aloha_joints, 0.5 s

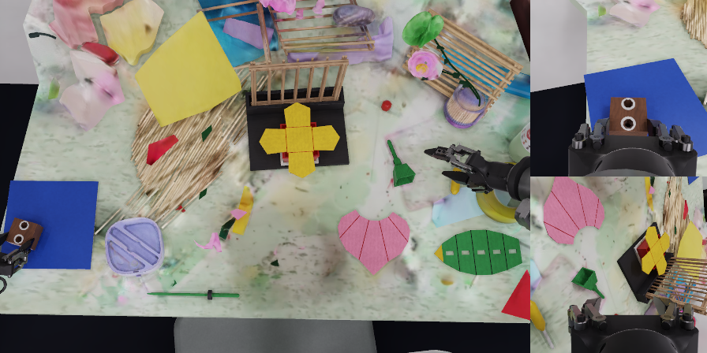R joints 38 -3 -98 100 -31 34 -10, 453 -335 180, 47 54 -70, 41 58 71, 77. L joints 53 -7 20 -79 -66 3 20, 422 522 47, 59 -24 -77, -37 -93 1, 52. Camera 124 37 1326, 28 -3 -96, -11 -99 0
[0.922, -0.119, 0.356, -1.372, -1.157, 0.054, 0.351, 0.58, 0.660, -0.046, -1.702, 1.739, -0.537, 0.596, -0.168, 0.86]

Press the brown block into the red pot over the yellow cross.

[0.825, -0.111, 0.305, -1.472, -1.067, 0.223, 0.427, 0.43, 0.660, -0.046, -1.702, 1.739, -0.537, 0.596, -0.168, 0.87]
